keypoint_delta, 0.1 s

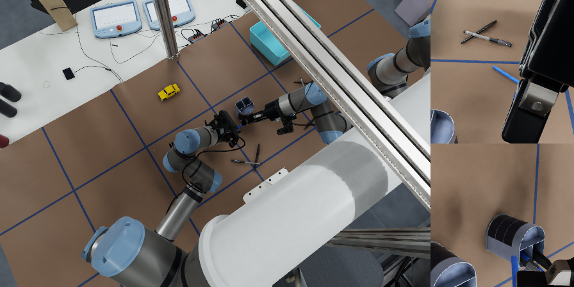R 122 1047 424, -74 67 -8, -59 -71 -39, 7. L 84 1077 402, 59 71 39, 55 0 -83, 29. Camera 1361, 0 95 30, 100 0 0

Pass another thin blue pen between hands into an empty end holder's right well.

R509490506496495497504504502 L492490494502500497497500504
